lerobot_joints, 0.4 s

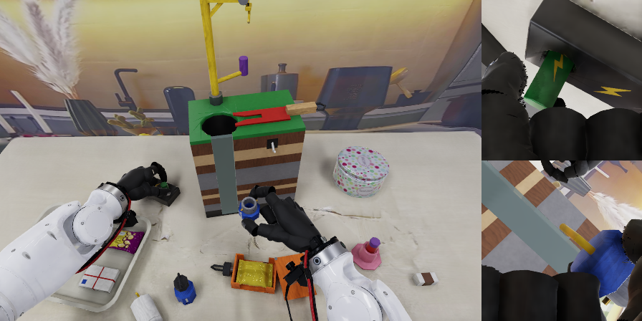R joints -110 -82 78 -104 -41 -21 0, 400 -13 179, 21 97 -12, -98 21 -3, 37, tips -36 -120 208, -22 -158 206, -30 -119 117, -5 -123 123, 0 -119 94. L joints 65 -54 -49 -65 19 -7 4, 578 213 50, 28 -77 -57, 94 34 0, 27, tips -5 122 219, 0 152 207, -11 112 130, -3 124 111, 16 121 105. Camera 71 -10 673, 69 2 -72, -2 -100 -4
{"right_j1.pos": -109.6, "right_j2.pos": -82.4, "right_j3.pos": 77.9, "right_j4.pos": -104.1, "right_j5.pos": -40.5, "right_j6.pos": -21.1, "right_j7.pos": -0.1, "right_grip.pos": 40, "right_thumb_x.pos": -36.2, "right_thumb_y.pos": -119.9, "right_thumb_z.pos": 207.9, "right_index_x.pos": -22.2, "right_index_y.pos": -158.4, "right_index_z.pos": 206.1, "right_middle_x.pos": -29.6, "right_middle_y.pos": -119.0, "right_middle_z.pos": 116.6, "right_ring_x.pos": -5.0, "right_ring_y.pos": -123.0, "right_ring_z.pos": 122.7, "right_little_x.pos": 0.3, "right_little_y.pos": -118.7, "right_little_z.pos": 94.1, "left_j1.pos": 65.2, "left_j2.pos": -53.6, "left_j3.pos": -49.2, "left_j4.pos": -65.3, "left_j5.pos": 19.4, "left_j6.pos": -6.6, "left_j7.pos": 3.9, "left_grip.pos": 29, "left_thumb_x.pos": -5.5, "left_thumb_y.pos": 121.9, "left_thumb_z.pos": 219.3, "left_index_x.pos": 0.0, "left_index_y.pos": 152.0, "left_index_z.pos": 207.3, "left_middle_x.pos": -10.9, "left_middle_y.pos": 112.5, "left_middle_z.pos": 130.2, "left_ring_x.pos": -3.2, "left_ring_y.pos": 123.6, "left_ring_z.pos": 110.8, "left_little_x.pos": 16.4, "left_little_y.pos": 121.2, "left_little_z.pos": 105.3}

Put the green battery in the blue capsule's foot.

{"right_j1.pos": -109.6, "right_j2.pos": -82.4, "right_j3.pos": 77.9, "right_j4.pos": -104.1, "right_j5.pos": -40.5, "right_j6.pos": -21.1, "right_j7.pos": -0.1, "right_grip.pos": 0, "right_thumb_x.pos": -36.4, "right_thumb_y.pos": -120.1, "right_thumb_z.pos": 207.9, "right_index_x.pos": -22.3, "right_index_y.pos": -158.6, "right_index_z.pos": 206.2, "right_middle_x.pos": -29.6, "right_middle_y.pos": -119.0, "right_middle_z.pos": 116.6, "right_ring_x.pos": -5.0, "right_ring_y.pos": -123.0, "right_ring_z.pos": 122.7, "right_little_x.pos": 0.2, "right_little_y.pos": -118.8, "right_little_z.pos": 94.0, "left_j1.pos": 65.4, "left_j2.pos": -52.5, "left_j3.pos": -49.6, "left_j4.pos": -67.7, "left_j5.pos": 18.8, "left_j6.pos": -5.3, "left_j7.pos": 2.9, "left_grip.pos": 0, "left_thumb_x.pos": 1.4, "left_thumb_y.pos": 128.5, "left_thumb_z.pos": 216.3, "left_index_x.pos": 2.9, "left_index_y.pos": 145.5, "left_index_z.pos": 203.2, "left_middle_x.pos": -11.0, "left_middle_y.pos": 112.5, "left_middle_z.pos": 130.2, "left_ring_x.pos": -3.2, "left_ring_y.pos": 123.6, "left_ring_z.pos": 110.8, "left_little_x.pos": 16.4, "left_little_y.pos": 121.2, "left_little_z.pos": 105.2}
